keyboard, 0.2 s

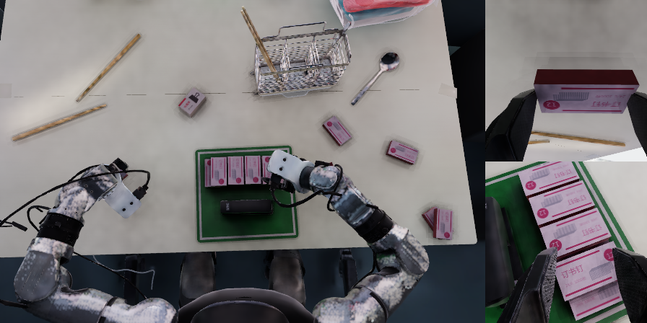R 68 792 149, -67 68 29, 36 -3 93, 42. L -294 812 130, -20 96 19, -74 -2 -67, 68. Camera 863, 1 98 21, 100 -1 0

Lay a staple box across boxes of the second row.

R> d16 r5 s1 e6 j1 x1 L> d28 r4 w3 q5 x12
